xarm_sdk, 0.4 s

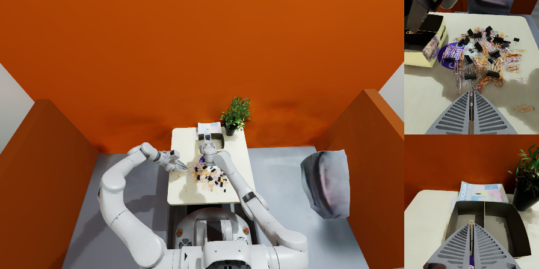R 737 29 99, 74 4 -67, 6 -100 1, 4. L 575 169 49, 9 -61 -79, -99 -13 -1, 5. Camera -81 60 1238, 62 0 -79, -2 -100 -1
right.set_servo_cartesian([737.0, 29.3, 99.1, 179.5, -47.7, 3.6])
right.set_gripper_position(31)
left.set_servo_cartesian([575.1, 169.0, 49.4, -179.5, -38.0, -82.6])
left.set_gripper_position(33)

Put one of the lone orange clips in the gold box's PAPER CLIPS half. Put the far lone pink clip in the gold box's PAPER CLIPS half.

right.set_servo_cartesian([756.0, 39.4, 77.2, 179.3, -47.8, 3.0])
right.set_gripper_position(0)
left.set_servo_cartesian([575.1, 168.9, 49.4, -179.6, -38.0, -82.5])
left.set_gripper_position(8)
